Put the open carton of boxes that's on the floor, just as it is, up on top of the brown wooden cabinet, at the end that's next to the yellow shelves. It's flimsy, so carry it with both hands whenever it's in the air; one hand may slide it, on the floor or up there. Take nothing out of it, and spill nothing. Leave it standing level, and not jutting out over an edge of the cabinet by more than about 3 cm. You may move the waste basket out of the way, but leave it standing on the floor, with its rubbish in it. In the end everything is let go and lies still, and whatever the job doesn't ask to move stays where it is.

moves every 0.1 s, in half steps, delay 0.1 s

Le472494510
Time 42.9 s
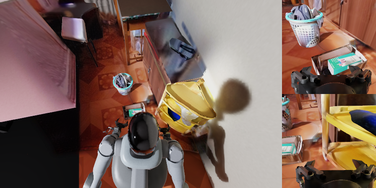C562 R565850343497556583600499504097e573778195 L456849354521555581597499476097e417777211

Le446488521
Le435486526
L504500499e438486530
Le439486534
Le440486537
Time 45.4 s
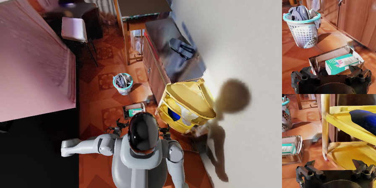C562 R565850343497556583600499504097e573778195 L459848354522555581597498475097e369758273

L479504500e494464605
L479502500e497462617
L481502499e504460628
L475504499e508456639
L466504499499496504500e513450652
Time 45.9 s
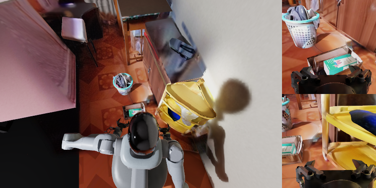C562 R565850343497556583600499504097e573778195 L461848354524554581596497474097e369757282

L461504501500496506500e520444663
L454506500498494509500e528440675
L449506502498494509500e537436687
L442506502499494511500e546430697
L435506504499494513500e542430679
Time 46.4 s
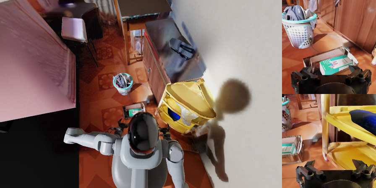C562 R565850343497556583600499504097e573778195 L465848353526554580596494473097e371757293

L429506505499494513500e539428662
L421506507500494515500e534428644
L415506509500494516500e529430625
L411506510499492517500e523432606
L411506510499492517500e518436586
